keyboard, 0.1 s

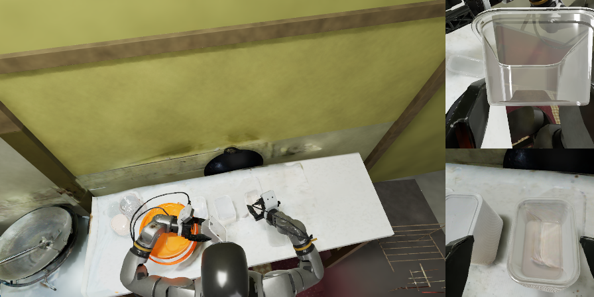R 118 1016 435, -43 58 70, 89 14 43, 81. L -69 929 296, 98 19 -10, -2 -39 -92, 59. Camera 1187, -2 82 57, 100 2 0

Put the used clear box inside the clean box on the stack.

R> a9 r9 s12 i1 q4 j4 L> x4
